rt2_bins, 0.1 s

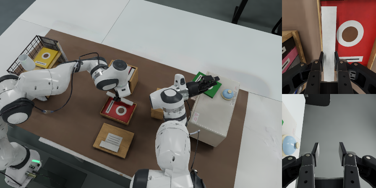R 668 -471 339, 67 -74 0, 0 0 100, 38. L 528 16 71, -1 10 -99, -100 3 1, 24. Camera 5 -341 1189, 46 19 -87, 38 -93 0

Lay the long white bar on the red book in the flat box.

0 128 128 128 128 128 128 144 128 128 128 127 127 128 254
